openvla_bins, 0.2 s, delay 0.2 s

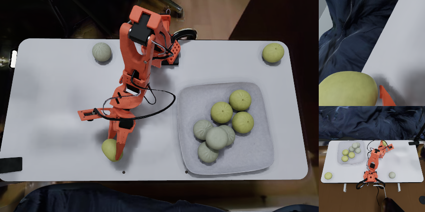R -113 93 474, -40 90 19, -46 -37 81, 55. Camera 531, 2 -23 -97

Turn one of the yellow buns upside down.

144 130 128 131 58 111 113
